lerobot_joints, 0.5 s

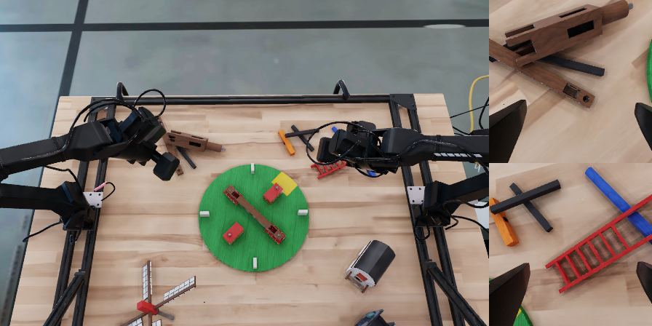R joints -16 74 47 -45 24 79, 141 -234 103, 47 16 -87, -10 -97 -24, 80. L joints 33 63 38 -35 -2 -19, 146 244 103, 29 -38 -88, -64 -76 13, 80. Camera -297 26 1022, 41 0 -91, -1 -100 -1
{"right_j1.pos": -16.3, "right_j2.pos": 73.5, "right_j3.pos": 46.8, "right_j4.pos": -45.3, "right_j5.pos": 23.8, "right_j6.pos": 78.6, "right_grip.pos": 100, "left_j1.pos": 33.0, "left_j2.pos": 63.1, "left_j3.pos": 37.6, "left_j4.pos": -35.2, "left_j5.pos": -1.7, "left_j6.pos": -19.0, "left_grip.pos": 100}

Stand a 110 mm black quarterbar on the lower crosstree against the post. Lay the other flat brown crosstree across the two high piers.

{"right_j1.pos": -35.6, "right_j2.pos": 82.5, "right_j3.pos": 54.6, "right_j4.pos": -44.7, "right_j5.pos": 3.2, "right_j6.pos": 82.7, "right_grip.pos": 79, "left_j1.pos": 32.3, "left_j2.pos": 76.8, "left_j3.pos": 47.7, "left_j4.pos": -37.5, "left_j5.pos": -4.1, "left_j6.pos": 5.0, "left_grip.pos": 91}
